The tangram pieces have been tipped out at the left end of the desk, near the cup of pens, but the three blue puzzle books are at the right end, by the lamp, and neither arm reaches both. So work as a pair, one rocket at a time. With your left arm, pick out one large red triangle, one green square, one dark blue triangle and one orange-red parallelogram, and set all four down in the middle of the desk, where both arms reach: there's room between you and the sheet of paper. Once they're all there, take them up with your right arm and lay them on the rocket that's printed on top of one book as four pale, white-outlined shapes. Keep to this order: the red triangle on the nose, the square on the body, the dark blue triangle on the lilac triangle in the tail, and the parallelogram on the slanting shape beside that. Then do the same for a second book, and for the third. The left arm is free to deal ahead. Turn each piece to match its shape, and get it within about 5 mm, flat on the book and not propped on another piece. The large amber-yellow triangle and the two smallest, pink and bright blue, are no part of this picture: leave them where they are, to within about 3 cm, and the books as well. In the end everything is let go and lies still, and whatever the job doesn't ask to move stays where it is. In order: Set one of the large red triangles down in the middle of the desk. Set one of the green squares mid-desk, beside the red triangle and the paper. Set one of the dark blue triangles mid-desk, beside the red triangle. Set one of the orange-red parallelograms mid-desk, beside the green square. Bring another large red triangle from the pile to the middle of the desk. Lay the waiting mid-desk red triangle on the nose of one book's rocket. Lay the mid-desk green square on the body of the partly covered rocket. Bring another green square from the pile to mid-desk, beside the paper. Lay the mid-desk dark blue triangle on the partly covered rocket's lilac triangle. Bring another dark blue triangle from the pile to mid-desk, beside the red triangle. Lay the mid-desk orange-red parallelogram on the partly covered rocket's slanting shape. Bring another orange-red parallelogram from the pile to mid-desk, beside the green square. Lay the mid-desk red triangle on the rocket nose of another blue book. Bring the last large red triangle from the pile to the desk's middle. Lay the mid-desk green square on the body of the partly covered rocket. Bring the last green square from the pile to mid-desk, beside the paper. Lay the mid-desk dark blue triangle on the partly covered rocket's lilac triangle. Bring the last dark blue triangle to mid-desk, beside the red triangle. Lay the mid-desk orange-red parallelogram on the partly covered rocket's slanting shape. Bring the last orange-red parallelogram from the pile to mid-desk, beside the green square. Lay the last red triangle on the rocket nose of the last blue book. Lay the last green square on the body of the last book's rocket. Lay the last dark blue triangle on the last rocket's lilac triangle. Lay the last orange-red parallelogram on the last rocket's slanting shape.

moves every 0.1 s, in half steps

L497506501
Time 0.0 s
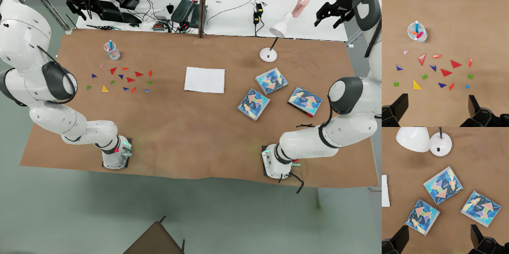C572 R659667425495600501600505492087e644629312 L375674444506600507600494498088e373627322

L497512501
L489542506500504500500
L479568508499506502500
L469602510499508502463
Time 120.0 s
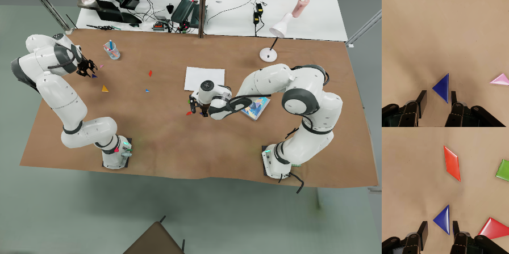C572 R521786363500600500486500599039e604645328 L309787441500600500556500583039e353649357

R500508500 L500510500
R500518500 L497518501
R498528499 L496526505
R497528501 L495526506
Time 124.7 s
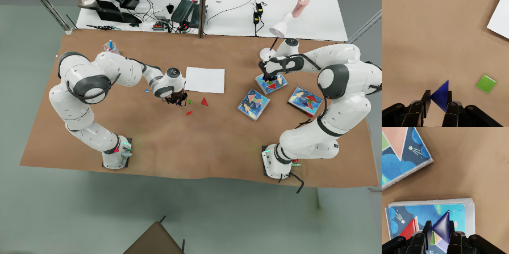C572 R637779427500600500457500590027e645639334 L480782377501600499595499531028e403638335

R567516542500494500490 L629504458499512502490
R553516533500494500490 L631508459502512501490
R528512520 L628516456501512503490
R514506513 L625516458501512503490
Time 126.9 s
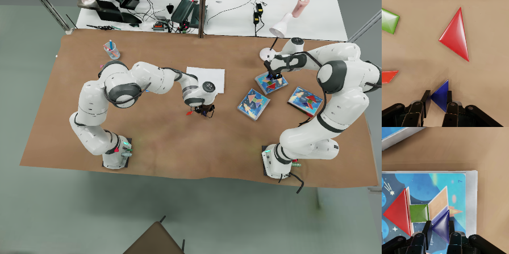C572 R647784433500600500454500589027e649644340 L521791363500600500598500517027e427656340

R500512500 L504516500
R500510500 L504508502
R500506500 L504504502
L502504501
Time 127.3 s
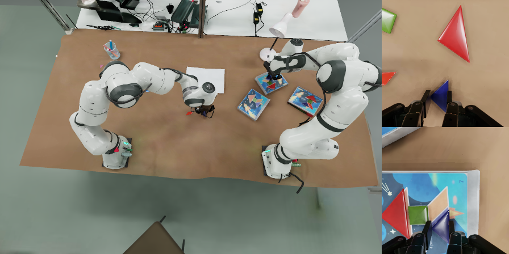C572 R647786433500600500454500589027e650645341 L522792363500600500598500517027e427657340

R498502499 L503504499500502500514
L503504499500500500511
L504504502498500499511
L502502501498500499505
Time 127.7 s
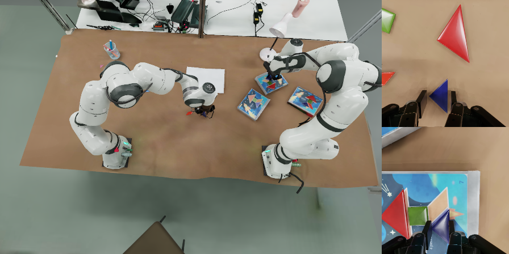C572 R647786433500600500454500589027e649645341 L522792363500600500598500517039e427657340

hold
hold
hold
hold
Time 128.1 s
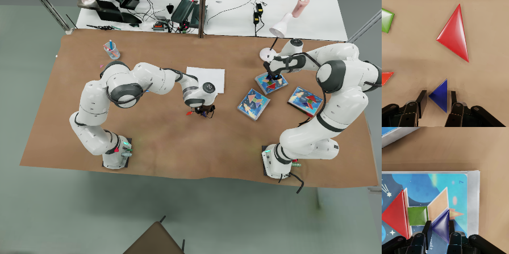C572 R647786433500600500454500589027e650645341 L522792363500600499599500517039e427657340

hold
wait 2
R500500500500500500514 L500490500
R500500500500500500511 L500478500
R500500500500500500511 L497462503
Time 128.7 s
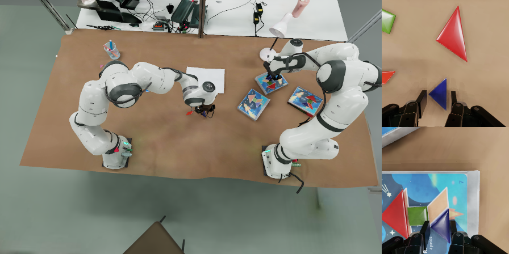C572 R647786433500600500454500589036e649645341 L522790363501600499599500517039e426656340

R500500500500500500506 L491454505
R500488500 L474460519500504500492
R500478500 L460470530500506500492
R495464497 L438488549500506500494
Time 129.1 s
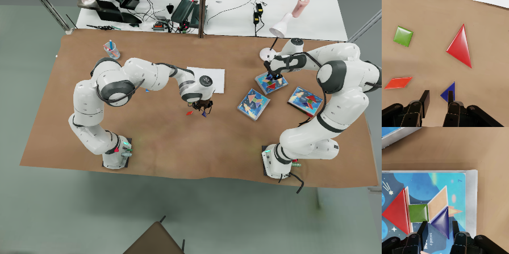C572 R647783433500600501454500589039e649644340 L516782368500600499599500514031e420650339

R490458493 L429496558500510500500
R463462481497502501492 L421502563500510500500
R439472470497504501492 L421500563500510500500
R402488455499504502493 L421498563500510500500
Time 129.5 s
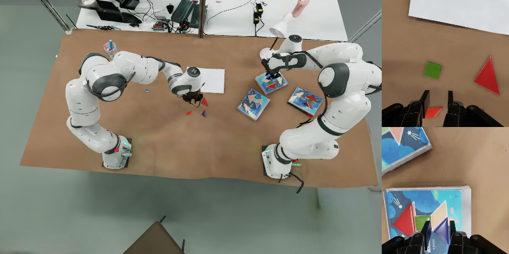C572 R637777429500600499455501589030e645639334 L500782381500600500600500507030e412646342

R386496447502504501500 L421498563500510500500
R375500440502506501500 L422500565500512500500
R375500440500506500500 L422500563500512500500
R377498441500506500500 L422500563498510499500
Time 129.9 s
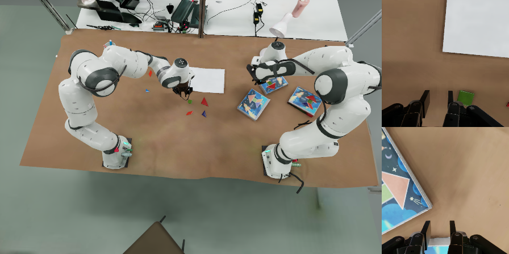C572 R611777417500600500459500591030e637636329 L483782395500600499600500498030e404643344

R376498443500506500500 L420498564500510500500
R375498442500506500500 L422498565500510500500
R376500443 L422500563500510500500
R378500444500506500500 L422500563500510500500
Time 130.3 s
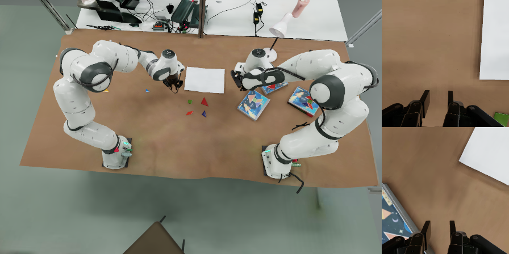C572 R587777406500600500462500592030e631635326 L468782407499600499600500492030e398642347

R376500443500508500500 L421500567501512498500
R374500444 L424498564501512498500
R373502446498504499500 L422498563500510500500
R375502447498506499500 L422500565500510500500
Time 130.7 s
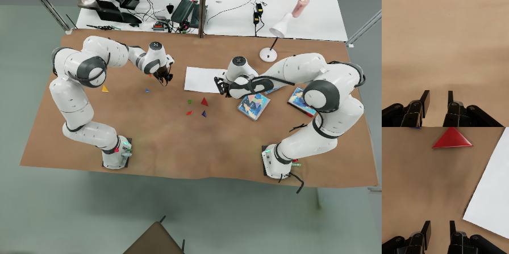C572 R557776392499600500466500594030e622636326 L449782423500600500599500483030e391642350

R375500447501506498500 L423500568500510500500
R375502447501506498500 L425506567498510499500
R375506447498506499500 L425506567497512501500
R374514449498506499500 L426510565499512502500
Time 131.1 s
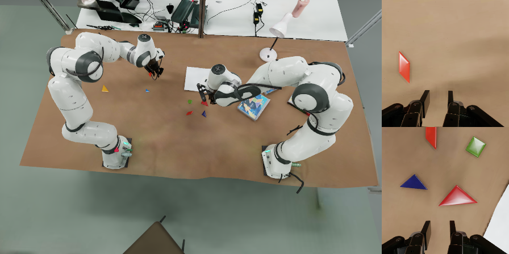C572 R530777380499600500470500595030e611641328 L432783437500600499597500475030e385645355

R374520449501506498500 L426512565500510500500
R375526447501506498500 L441516552500508500500
R378528450500506500500 L453516544500506500500
R403528466 L478512525
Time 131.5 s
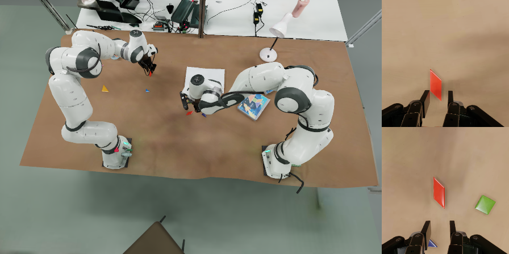C572 R504782368499600500474500596030e598650331 L420786447501600499595499470030e381648360

R424526474501504498500 L490508513
R458518485 L498502504
R478512494
R497506503
